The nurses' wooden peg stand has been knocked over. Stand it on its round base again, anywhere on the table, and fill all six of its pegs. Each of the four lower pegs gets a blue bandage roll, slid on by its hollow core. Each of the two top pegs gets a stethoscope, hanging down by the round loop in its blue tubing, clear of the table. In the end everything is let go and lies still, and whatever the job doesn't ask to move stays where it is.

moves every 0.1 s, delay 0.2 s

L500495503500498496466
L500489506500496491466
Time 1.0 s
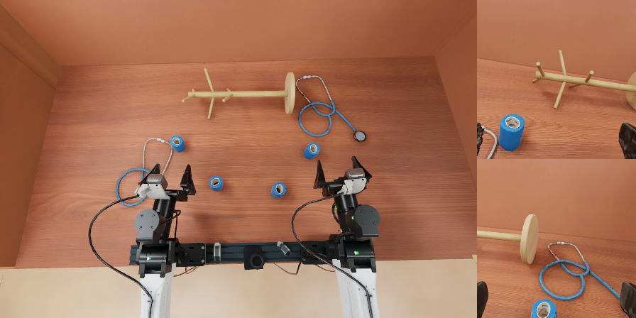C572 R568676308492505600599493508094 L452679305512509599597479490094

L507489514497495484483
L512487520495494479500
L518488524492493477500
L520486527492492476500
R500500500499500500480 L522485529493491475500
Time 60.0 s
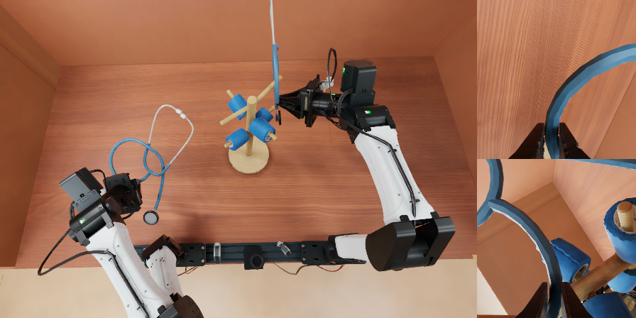C572 R523647338412534533511583445010 L427679293501582558482444581010

R494514488 L521454510520514503491
R495513488 L524451509522515504491
R496513488498501500490 L527450507522517504491
R497510489 L532443507525520505491
R498507490 L535439507527522507491
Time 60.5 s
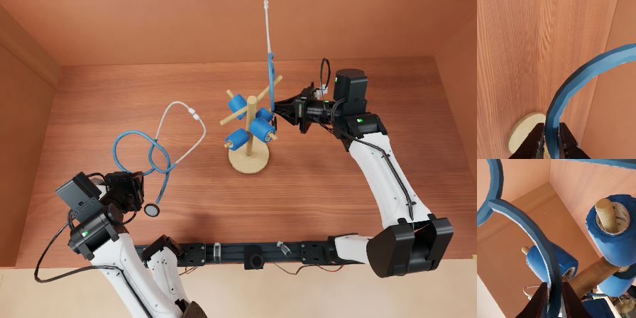C572 R521652336412534533511582444010 L433669295509570571495429571010

R499504493 L529451505521518505491
R499503493 L531451505521518507491
R499503493 L534449505522519509491
R499503493 L530455503519516507491
R500502495 L531454500518516507491
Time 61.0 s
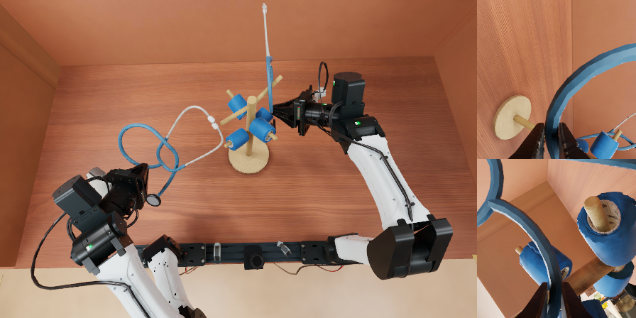C572 R520653335412534532511582444010 L441656298519555581511416554010

R500502497 L534453499519518508491
R500502499500500500522 L536449499521520511491
R500501500500500500522 L535451497521519512491
R500501500500500500517 L535454498519520511491
R500502500 L534458500518520511491
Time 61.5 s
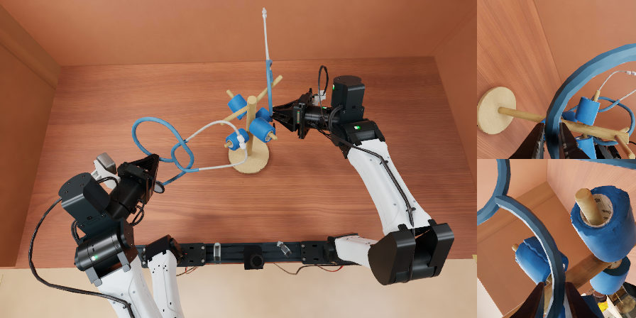C572 R520654334412534533511582444023 L452645300531542585530411533010

R508494497501498500500 L534458499519520511492
R516486494503497501500 L534460498519520511491
R524481490504496501500 L534462497520521511491
R530476490507497501500 L533464497520521511491
R520477493509497501500 L523471496516515508491
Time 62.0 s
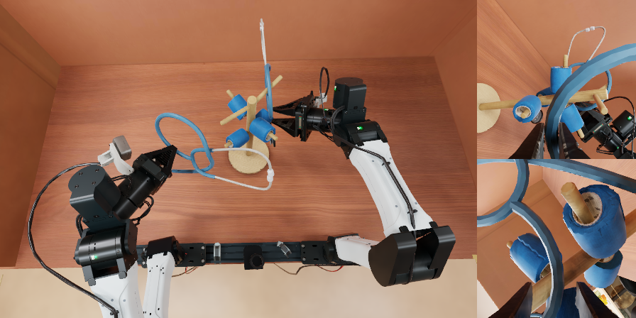C572 R523654331412536531512580441032 L464635301549532581546412507010

R517479494509497501500 L516482501512511505491
R516482494506497501500 L512489504510508504491
R518483496506498501500 L512496505507507503491
R515482498507498501500 L511503505504506502491
R512484499506499500540 L508504504503504501491
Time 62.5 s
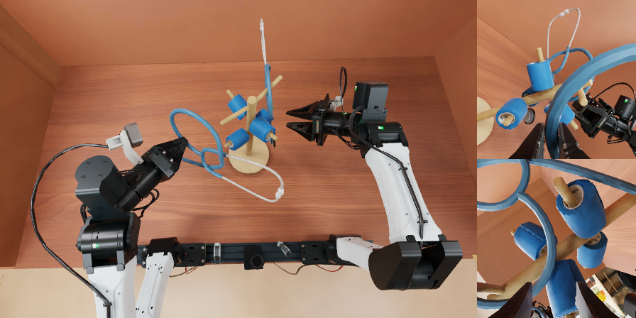C572 R531651327411535530512580441032 L471631304557526578554417489010

R511485500506499500540 L507501502502503501492
R510486502505500500527 L507500500502503500491
R510486502504500501509 L507499500502503500491
R509487502503501501505 L507499500502503500492
R510487503503501501500 L507499500502503500491
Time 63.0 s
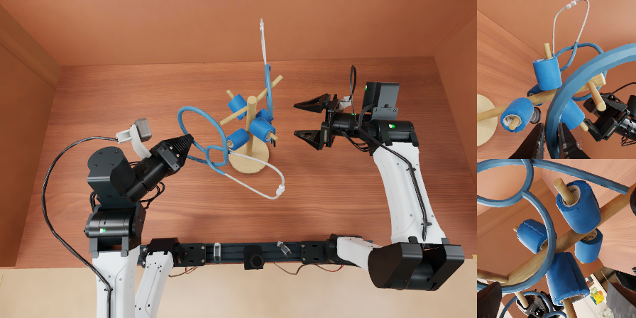C572 R535650326412536530512580442077 L472636308559529575555417489010

R508488503503501501500 L506497500503503499491
R506488503504500501500 L506495498503502499492
R504489503503500501500 L505493497503502499491
R504489503503500501500 L505492496503502499492
R504489503503500501500 L505491496503503499491
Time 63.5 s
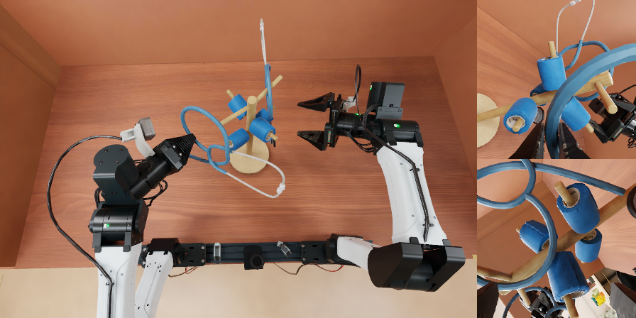C572 R537649326412536531512580441080 L473639309559530575555417490010

R504489503503500501500 L505491496503503499491
R502492502 L505492496503503499492
R501496501 L504492496502502499491
L503493496
L502494496
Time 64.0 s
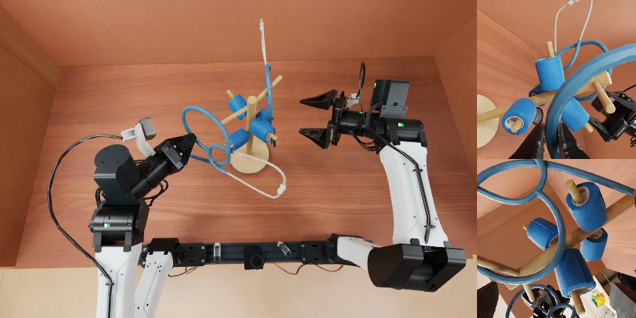C572 R538647326412534533511582444080 L474638309560529575555417488010

L501495497
R500502501 L501496498
R500502501 L500496499
R500502501 L500497500
R500502501 L499497500
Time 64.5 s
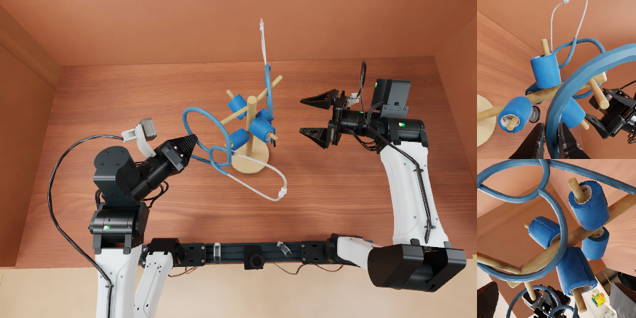C572 R538646326412534533511582444080 L474637308561528574555417487010

R500502501 L499497500
R500502501 L499498500
R500502501
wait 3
L501498500502500500492
L501497499504499500492
L502497497504499500492
L503500496504500500492
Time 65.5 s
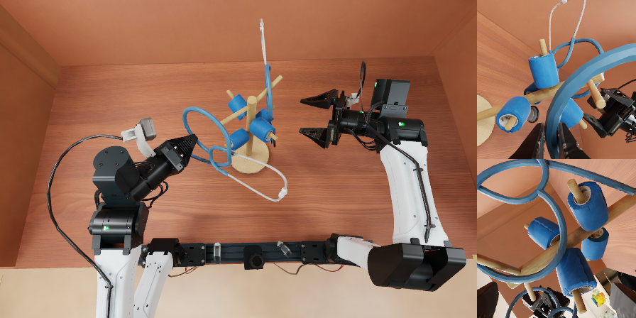C572 R538646326412534532511582444080 L475636308561527574554417486010

L502510504500498501492
L501519511497497501492
L503530517495496501492
L505536521494496501491
L508539520494496501492
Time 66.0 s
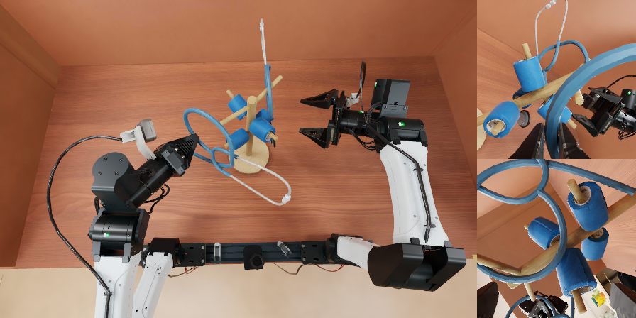C572 R538646326412534532511582444080 L476633307562522576554419479010

L509540520494496501492
L509540518494496501492
L508537515495496501491
L507537514495496501492
L507537514495496501492
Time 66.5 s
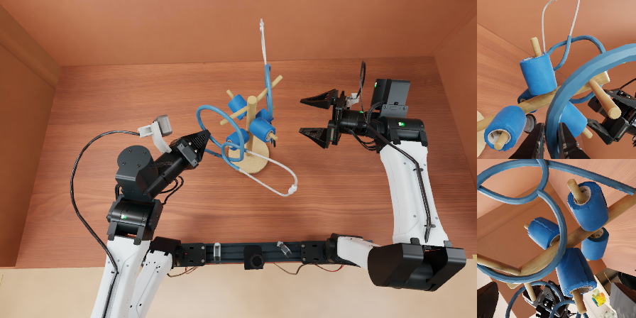C572 R538646326412534532511582444080 L482641313562523575554418480010

L507536514495496501492
L507535513495496501491
L506534510495497501492
L505534508494498502492
L502528505495498502492
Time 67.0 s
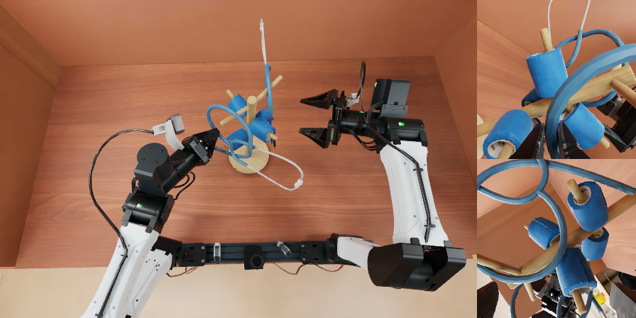C572 R538646326412534532511582444080 L486648317562523575554418481010

L500523504496498502492
L499518502497497501492
L499518502497498501492
L498519502496498502492
L498519502496498502492
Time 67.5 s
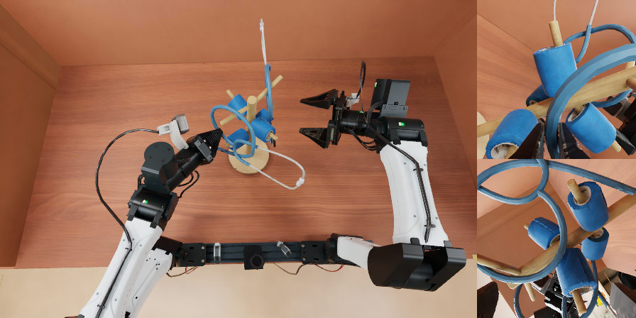C572 R538646326412534532511582444080 L488651319562524575554418482010

L498515501497498501523
L499510501498498501523
L500504500499499501518
L500504500
L499503500
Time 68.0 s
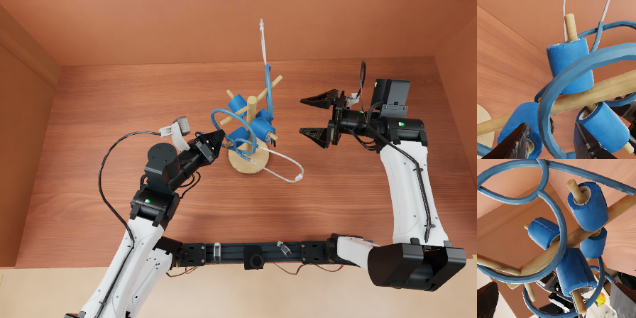C572 R538646326412534532511582444080 L488655319561527575555418485031

L500503500
L495500491500502501500
L490497483501503501500
L485491474502504501500
L484486472503504500500
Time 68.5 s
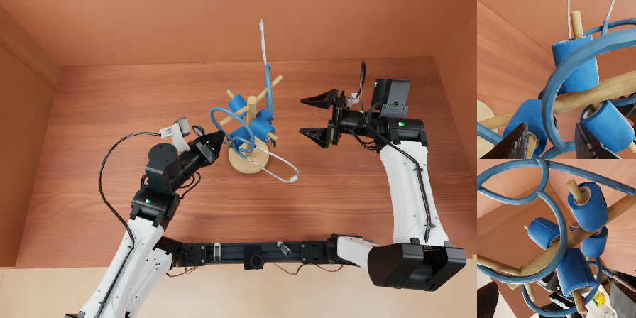C572 R538646326412534532511582444080 L487657318560529574555418487032

L491489479503504500500
L493488482504505500500
L493489483503504500500
L493487483503504500500
L495484485504504500500
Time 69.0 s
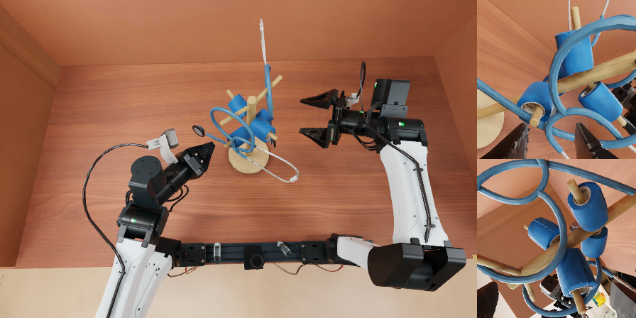C572 R538646326412534532511582444080 L481655309561530574555418487032

L497484490505504500500
L497482492506503499540
L495482492505501499540
L494484492504500500528
L493484493505500500509
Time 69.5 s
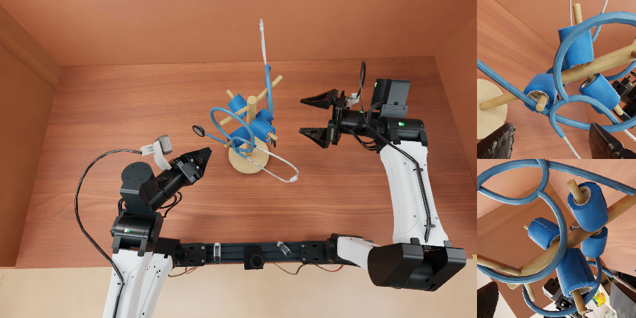C572 R538646326412534532511582444080 L478654306561530573555417488061

L493483494505500500505
L495482494505501500500
L499483495505502500500
L501482497506502500500
L501482497506502500500
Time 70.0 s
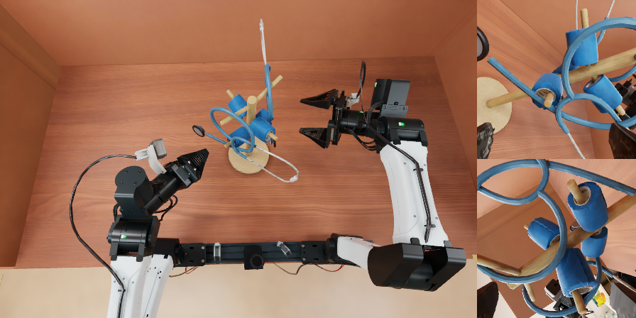C572 R538646326412534532511582444080 L475655304559531574555417491080

L501482497506502500500
L501482497506502500500
L500485498505501500500
L500491499503501501500
L500496500
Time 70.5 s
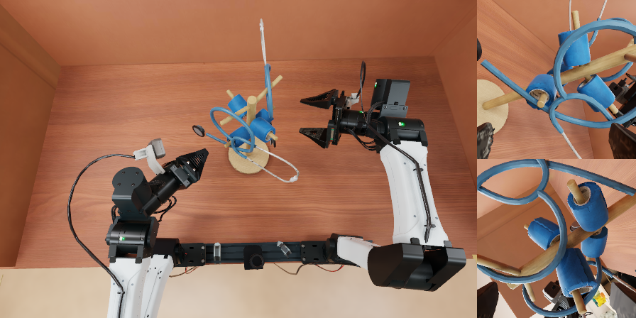C572 R538646326412534532511582444080 L475652303560528574554417487080

hold
hold
hold
hold
hold
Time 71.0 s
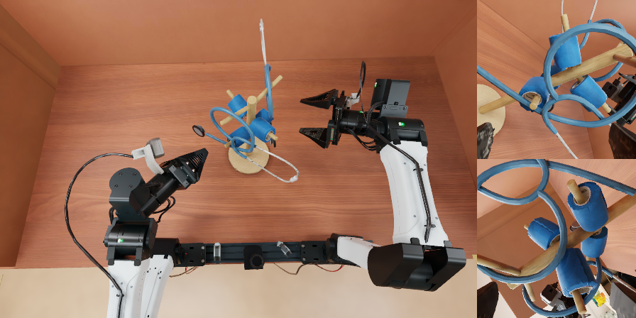C572 R538646326412534532511582444080 L475650303561527575555418485080

hold
hold
hold
hold
hold
hold
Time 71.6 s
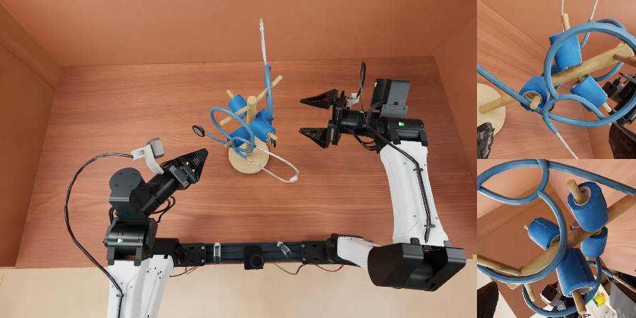C572 R538646326412534532511582444080 L475650303561527575555418485080

hold
hold
hold
hold
hold
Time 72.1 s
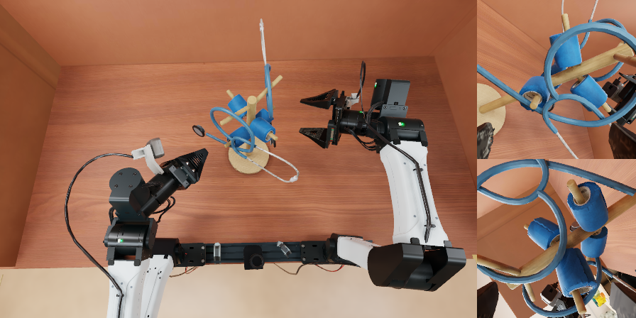C572 R538646326412534532511582444080 L475650303561527575555418485080

done
